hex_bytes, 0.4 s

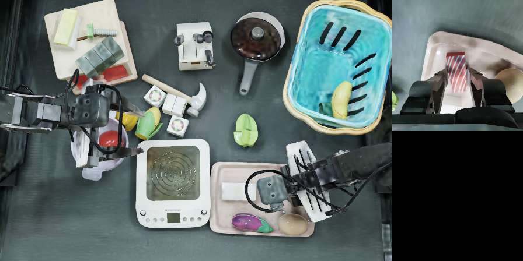R 186 836 68, -26 96 -7, 26 0 -96, 25. L -114 707 161, 84 55 -2, 1 2 100, 61. Camera 851, -1 97 23, 100 1 0

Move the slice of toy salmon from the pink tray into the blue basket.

70C8045858087A380BB41800800800800800800000
